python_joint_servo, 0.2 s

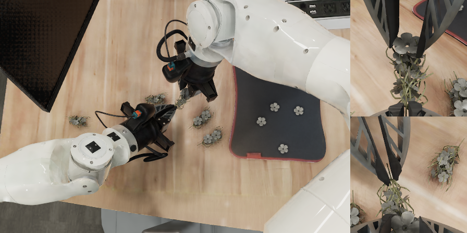R joints 1 -41 -20 -96 28 7 63, 367 -108 99, -20 38 -90, 88 47 0, 19. L joints 56 -50 -8 -124 -65 30 46, 327 -66 74, 56 -53 -64, -68 -73 0, 3. Camera 120 -205 842, 24 16 -96, -1 -99 -17
right.servo_j([0.009, -0.718, -0.347, -1.669, 0.488, 0.118, 1.094])
right.gripper.move(0.019)
left.servo_j([0.976, -0.877, -0.146, -2.165, -1.142, 0.529, 0.799])
left.gripper.move(0.003)

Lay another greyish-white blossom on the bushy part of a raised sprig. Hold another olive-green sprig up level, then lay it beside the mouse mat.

right.servo_j([0.007, -0.718, -0.350, -1.668, 0.484, 0.109, 1.093])
right.gripper.move(0.034)
left.gripper.move(0.000)
